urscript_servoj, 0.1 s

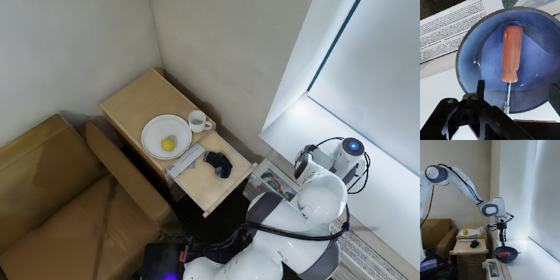R joints -45 25 -1 -113 -7 146 26, 452 -474 180, 6 -16 -99, 92 38 0, 75. Camera 66 46 1290, 44 -1 -90, 1 -100 2
servoj([-0.7832, 0.4309, -0.0137, -1.9638, -0.1198, 2.5420, 0.4525])
rq_move(41)

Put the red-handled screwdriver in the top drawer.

servoj([-0.7710, 0.5163, -0.0251, -1.9680, -0.1315, 2.6324, 0.4893])
rq_move(84)
